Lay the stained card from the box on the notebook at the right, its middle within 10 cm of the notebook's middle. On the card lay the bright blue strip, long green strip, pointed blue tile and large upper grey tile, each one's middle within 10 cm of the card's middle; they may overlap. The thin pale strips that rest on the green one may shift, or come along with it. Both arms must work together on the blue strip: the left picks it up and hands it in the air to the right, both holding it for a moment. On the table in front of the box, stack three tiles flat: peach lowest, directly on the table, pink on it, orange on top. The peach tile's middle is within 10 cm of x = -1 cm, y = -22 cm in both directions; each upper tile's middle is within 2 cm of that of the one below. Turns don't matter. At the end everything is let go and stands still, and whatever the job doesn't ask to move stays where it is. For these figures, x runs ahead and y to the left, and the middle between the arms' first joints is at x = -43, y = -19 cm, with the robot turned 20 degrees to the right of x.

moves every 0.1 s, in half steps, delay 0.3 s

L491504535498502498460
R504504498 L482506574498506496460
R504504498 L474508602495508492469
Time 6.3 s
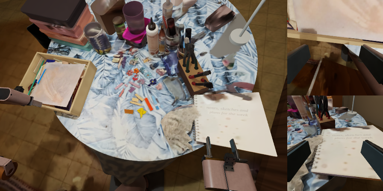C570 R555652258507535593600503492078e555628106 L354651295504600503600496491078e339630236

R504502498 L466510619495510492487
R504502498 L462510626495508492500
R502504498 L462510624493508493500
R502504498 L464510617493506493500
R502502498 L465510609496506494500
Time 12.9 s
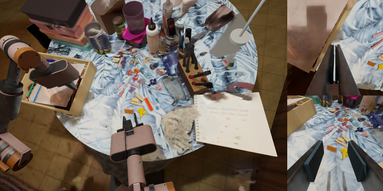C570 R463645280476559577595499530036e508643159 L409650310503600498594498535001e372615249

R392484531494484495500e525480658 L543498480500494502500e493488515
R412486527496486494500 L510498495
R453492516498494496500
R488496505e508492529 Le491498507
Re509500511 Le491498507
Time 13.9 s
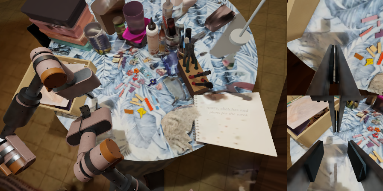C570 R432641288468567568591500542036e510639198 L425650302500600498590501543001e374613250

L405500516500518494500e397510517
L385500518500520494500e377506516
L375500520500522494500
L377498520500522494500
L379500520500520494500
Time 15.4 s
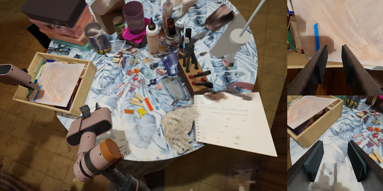C570 R432641288468567568591500542036e510639198 L349654315516598493598483489021e316611248

L498510498e508508497
Le510504501
hold
hold
hold
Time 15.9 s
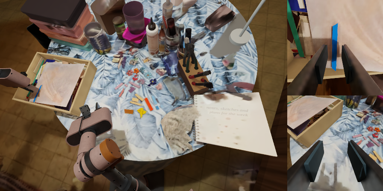C570 R432641288468567568591500542036e510639198 L345660316516598493598483489021e312612245

L500516498498506500500
L504532498498510500500
L504530500
L502522500
L500510498
L500504498
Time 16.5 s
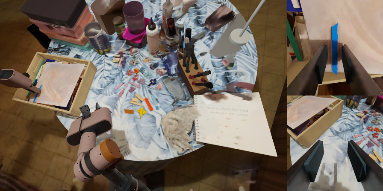C570 R432641288468567568591500542036e510639198 L345664315516598492597483486021e313613245

L502502500500500500484
L502500500500500500484
hold
hold
hold
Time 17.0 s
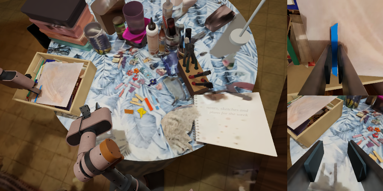C570 R432641288468567568591500542036e510639198 L345666315516598491597483486007e313613245

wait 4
L502476504
L506454505
L532440501500494502500
L554436496500488504500
L588446491502484506500
L607458485501480508500
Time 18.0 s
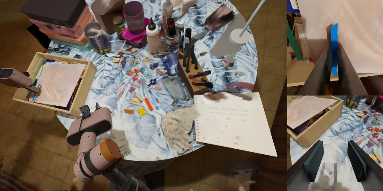C570 R432641288468567568591500542036e510639198 L348658315515598491598484489007e317612247

L621478480500480506500
L625494482500478506500
L625500480501478508500
L625500478501480508500
L625500478499480508500e605504503
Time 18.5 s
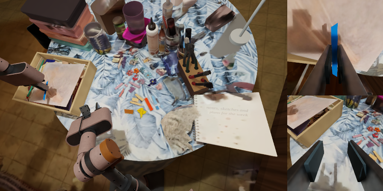C570 R432641288468567568591500542036e510639198 L374649312510599494599490510007e333613252

L625500478499478508500e605496503
L627498477500478506500
L627498477500478506500
L609498481499482506500
L591498482499486506500e549464516
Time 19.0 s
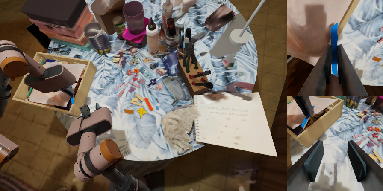C570 R432641288468567568591500542036e510639198 L406650306503600495595498532007e357614254

L547500490500492504500e513474515
L510498499
hold
hold
hold
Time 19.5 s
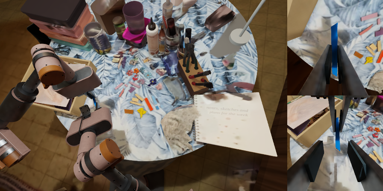C570 R432641288468567568591500542036e510639198 L426649302500600495591502542007e371609255

R497516510
R494532523
R494534525e533496535
R494530521502502500500e538494545
R496522520
R494520519
R497510510500500500464e514492523
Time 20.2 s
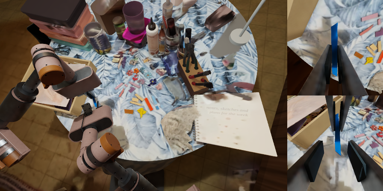C570 R430647292468566568591501541036e513638202 L426649302500600495591502542007e371609255

R500504502500500500464e514494521
R500500502500498498485
R500498500500500500492
R500498500500500500492
R500502500500500500492
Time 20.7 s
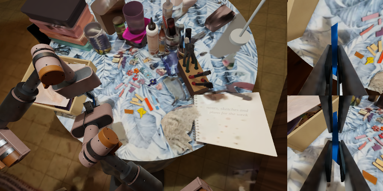C570 R430650294469566568591500542008e517637207 L425649302500600495591502542007e371609255

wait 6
L500502500500500500517
L500500500500500500517
L500500500500500500505
hold
hold
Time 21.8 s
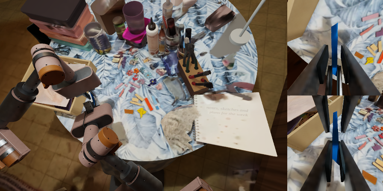C570 R430650294469566568591500542008e517637207 L425649302500600495591502542023e371608255

hold
L490476505502504504500
L483454507505508508500
R528494498e538498525 L470462504514522519500
R556488495e564500527 L462480499521532530500e462474525
R584476499502496498492 L457488495525536534500e458478524
R596468498500492498492 L452486498525540536500
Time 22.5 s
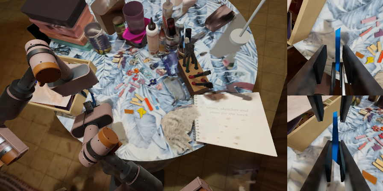C570 R431650294468566568591501542008e521637208 L422643304493600501593506535023e370606257

R600458502500488500492 L454486498525538538500
R599450504500486500492 L455488496525538538500
R583454507500486500492 L459494489525540536500e479528486
R565456509500486500492 L461498485525540536500e494574452
R537476505500494500492 L466510475525536534500
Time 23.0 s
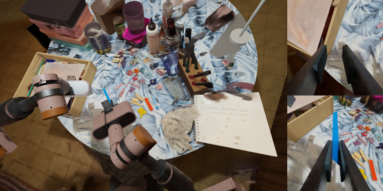C570 R454641293463567564586499550008e539637212 L410639303466589530594533506023e363607258

R512492503 L471520466525534534500
L475526460525536534500e502636355
L476530458525536532500e484626337
L474532454523534532500
L472532456523534532500
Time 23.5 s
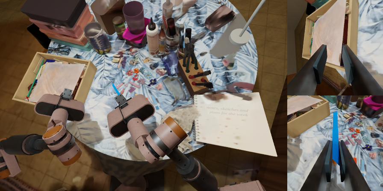C570 R463635294460567563583499555008e549635214 L400640298456563564574566486023e358627239

L472530458525536534500e421560348
L472530456523538536500e404540359
L475532460523538536500
L475532468523536536500
L483530487521532532500e402488454
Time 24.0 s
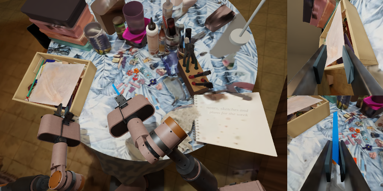C570 R463635294460567563583499555008e549635214 L395647288469533589544588483023e344647204

L492530503516528529500e425484472
L494518504507514515500
L494506502502504506500
hold
hold
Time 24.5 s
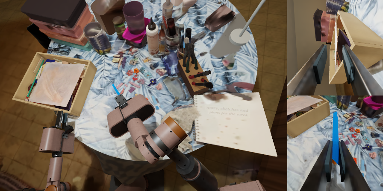C570 R463635294460567563583499555008e549635214 L391653286487512598516598491023e323646191

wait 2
L501500512
L500500526
L499500532502500500500e516506481
L497500532e519510468
L495504531
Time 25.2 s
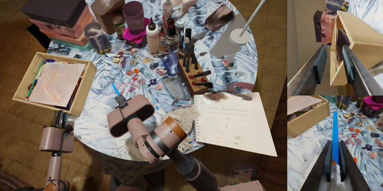C570 R463635294460567563583499555008e549635214 L391653288488511599516598491023e322646191

L493504533
L495504533e521506482
L497502532e526510474
L495504516500498500476
L496502504500498500476
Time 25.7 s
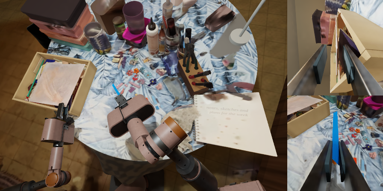C570 R463635294460567563583499555008e549635214 L390653297488510599516598492023e324647189

hold
hold
hold
hold
hold
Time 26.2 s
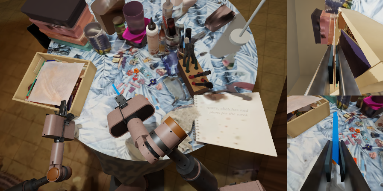C570 R463635294460567563583499555008e549635214 L390654299487510599516598492002e327648187

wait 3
L500480502505502512498
L500460504512502521498
L519460492512506519498e511504485
L537466481509510517498e518506470
L557486467505514508498
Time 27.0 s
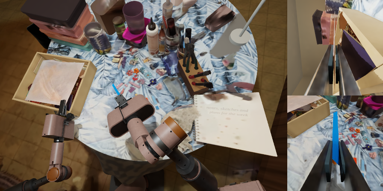C570 R463635294460567563583499555008e549635214 L390650300487506599509600495002e327648186

L573498458502518502498
L580504453500520500498
L581504455500520500498e528506452
R476502522498500498492 L581504455500520500498e533506441
R449504542494500499492 L578506451498520498498
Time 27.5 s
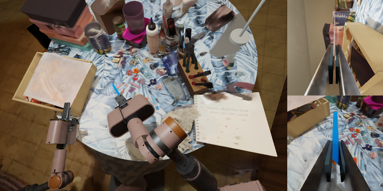C570 R463635294460567563583499555008e548635215 L405646291500500600500600500002e330649182

R432504552494500497492 L576504454500520500498
R428504556494500495492 L580504453500520500498e527502464
R434510552494500497492 L573504458500518500498e532500451
R442514545496500498492 L563504463498516500498
R461522533e478474528 L534504479498508500498
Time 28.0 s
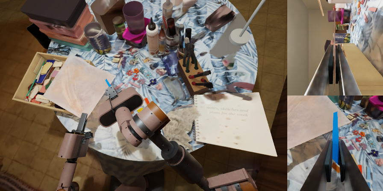C570 R450637304461571559584500555008e539630222 L426647279520500598500600500002e336649174

R474526524498500498492e494480521 L508502495e515498469
R482530522 Le517496462
R484534519
R491520509
R498506502
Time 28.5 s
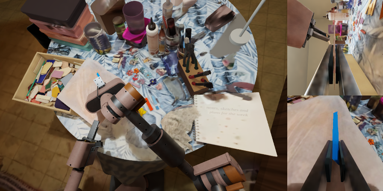C570 R440643312462573557584500555008e531624228 L435648274527501596500600499002e341649167

hold
hold
R500500500500498500522
R500500500500498500522
R500500500500500500512
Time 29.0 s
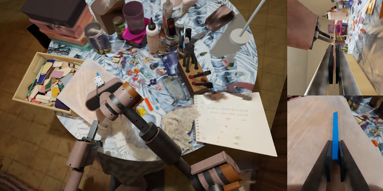C570 R439645314462573557584500555008e530624229 L435648274527501596500600499002e342649165

hold
hold
hold
R517484483504500498500
R531466465506498498500
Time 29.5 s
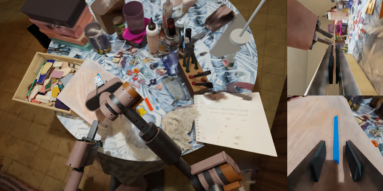C570 R439645314462573557583500555029e531625228 L435648274527501596500600499002e342649165

R539472457521490486506
R540488455536482475506
R540496451544478470500
R542498448546478470500e580520471
R540498449546478470500
R540498449546478468500
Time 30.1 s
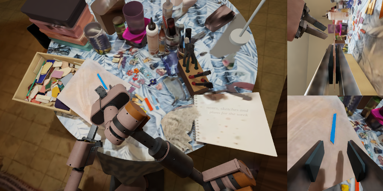C570 R448639303465563569574474561035e543628224 L435648274527501596500600499002e342649165

R538502451546478468500
R534504453546478470500e562536423
R521514464546478470500e549542410
R510526473544480472500
R502530480544478470500
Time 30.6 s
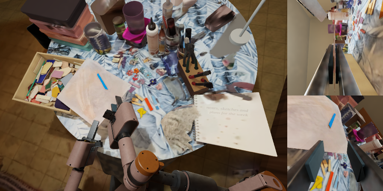C570 R458638291464538585547429552035e561633214 L435648274527501596500600499002e342649165

R499532482546478468500e533520433
R499532486546478468500e521526420
R499536486544480470500
R496530496538482473500
R490528503532484475500
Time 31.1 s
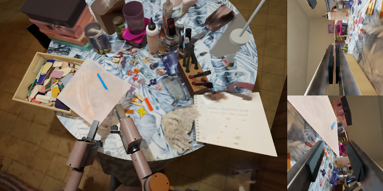C570 R458644285453512587517404522035e571639198 L435648274527501596500600499002e342649165

R494516502517492487500e487518459
R500508500504498496500e485518461
hold
hold
hold
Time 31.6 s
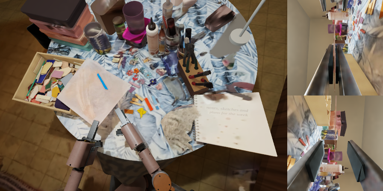C570 R457648285444500583499400500035e573642189 L435648274527501596500600499002e342649165

hold
R489500517
R479502532
R475500538502502500500e449518494
R475500538e442522483
R479502534
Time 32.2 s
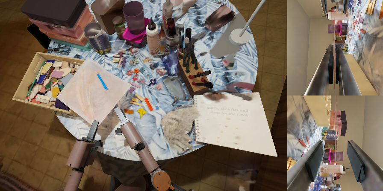C570 R455649289445500583500400500035e569643188 L435648274527501596500600499002e342649165

R482500530
R489498515500500502464e478506498
R496498504500500502465e487506489
R502500502500500500486
hold
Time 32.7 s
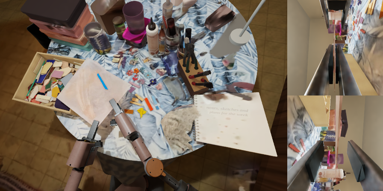C570 R450648297445499584500400499014e561645189 L435648274527501596500600499002e342649165

hold
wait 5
L500500500500500500524
L500500500500500500524
L500498500502500500511
hold
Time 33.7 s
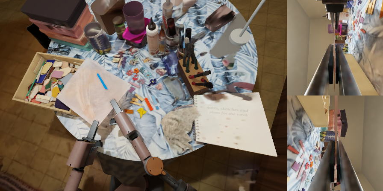C570 R450648297445499584499400499002e559646188 L434648274527501596500600499014e342649165

hold
hold
hold
hold
L492500471
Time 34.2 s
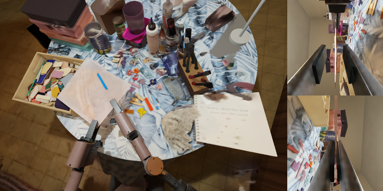C570 R450648297445499584500400499002e559646188 L435647274527500596501600500025e341649162

L483498441
L469482446494498499500
Re486508481 L457466463492494497500e497478414
Re484508479 L438444507485486489514e529478415
L423434544479480486514
L423442567472470476500
L428462572463464471500
